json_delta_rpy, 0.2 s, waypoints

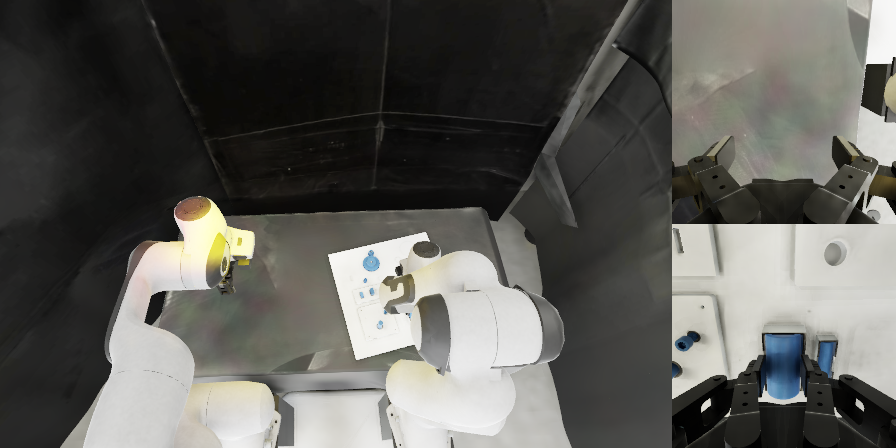R 290 -278 46, -17 -3 -98, 19 -98 -1, 30. L 331 248 311, 1 2 -100, -100 3 -1, 85. Camera -85 -27 1222, 52 -1 -85, -5 -100 -2

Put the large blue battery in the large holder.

{"right": {"position": {"x": 4.1, "y": -0.7, "z": 0.9}, "rotation": {"roll": 0.1, "pitch": -0.3, "yaw": 0.2}, "grip": 0.00}}
